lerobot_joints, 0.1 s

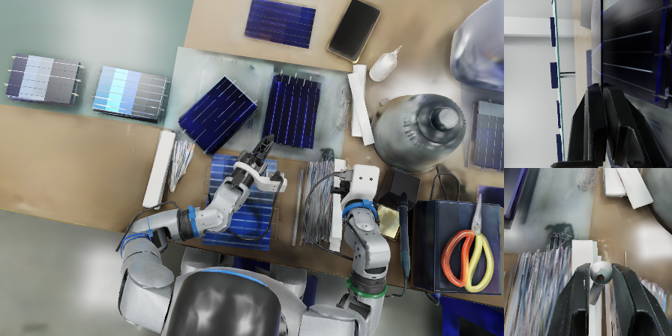R joints -7 -23 -9 -33 45 73 -16, 286 -198 55, 73 6 -68, 8 -100 0, 16. L joints -28 28 -61 -14 56 48 -10, 329 -6 87, 90 -38 -23, -24 0 -97, 1. Camera 141 1 864, 15 3 -99, 19 -98 0
{"right_j1.pos": -6.9, "right_j2.pos": -23.5, "right_j3.pos": -9.2, "right_j4.pos": -32.6, "right_j5.pos": 45.5, "right_j6.pos": 73.3, "right_j7.pos": -15.7, "right_grip.pos": 20, "left_j1.pos": -28.5, "left_j2.pos": 27.7, "left_j3.pos": -60.9, "left_j4.pos": -14.2, "left_j5.pos": 55.9, "left_j6.pos": 47.6, "left_j7.pos": -10.4, "left_grip.pos": 2}

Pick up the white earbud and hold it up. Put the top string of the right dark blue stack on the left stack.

{"right_j1.pos": -6.9, "right_j2.pos": -23.5, "right_j3.pos": -9.2, "right_j4.pos": -32.6, "right_j5.pos": 45.5, "right_j6.pos": 73.3, "right_j7.pos": -15.7, "right_grip.pos": 11, "left_j1.pos": -28.7, "left_j2.pos": 27.6, "left_j3.pos": -61.0, "left_j4.pos": -14.1, "left_j5.pos": 56.3, "left_j6.pos": 47.7, "left_j7.pos": -10.1, "left_grip.pos": 0}
